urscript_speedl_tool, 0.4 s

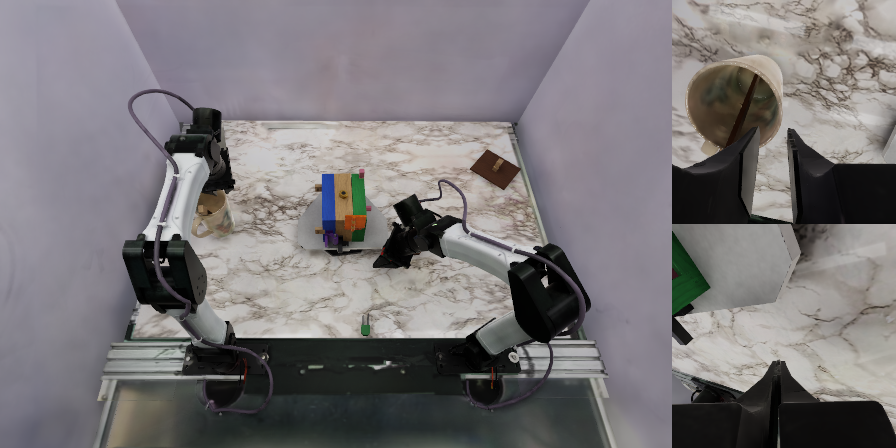R 118 898 397, -43 88 22, 80 48 -36, 0. L -284 768 538, -16 88 44, 97 6 23, 22. Camera 951, 1 87 50, 100 -1 0

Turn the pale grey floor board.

speedl(in_tool([0.008, 0.007, 0.045, -0.03, -0.03, 0.04]), a=5) # right
rq_move(255) # right
speedl(in_tool([0.000, 0.000, 0.000, 0.00, 0.00, 0.00]), a=5) # left
rq_move(188) # left
